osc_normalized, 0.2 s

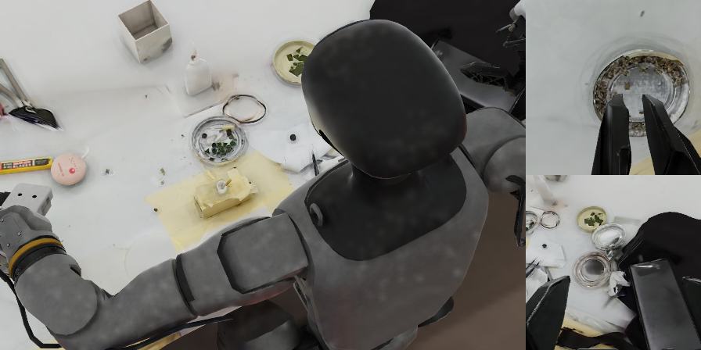R 162 -280 192, 74 32 -59, 35 -93 -6, 82. L 214 363 35, 7 -10 -99, -60 -80 4, 13. Camera -257 262 1068, 40 -20 -89, -45 -89 0

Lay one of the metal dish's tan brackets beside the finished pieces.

[0.000, 0.000, 0.000, 0.000, 0.000, 0.000, -1.00, -0.004, -0.005, -0.029, 0.000, 0.000, 0.000, 0.70]
